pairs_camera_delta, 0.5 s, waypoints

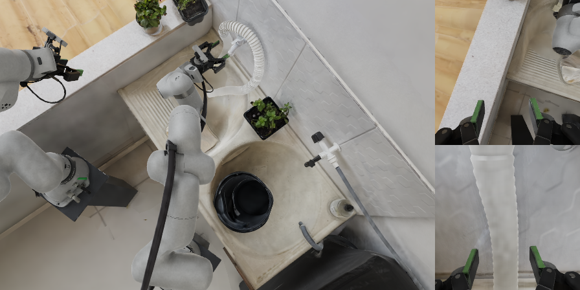R 26 -427 1394, 79 -60 16, 62 77 -16, 72. L -500 -268 1086, 26 -21 94, 83 55 -11, 65. Camera 1413, 0 -20 -98

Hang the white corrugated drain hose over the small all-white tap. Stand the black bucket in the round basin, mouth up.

R: position x=-55 y=+39 z=-30 rotation rx=+0.1 ry=+0.0 rz=+0.1 grip=-1 | L: grip=-1
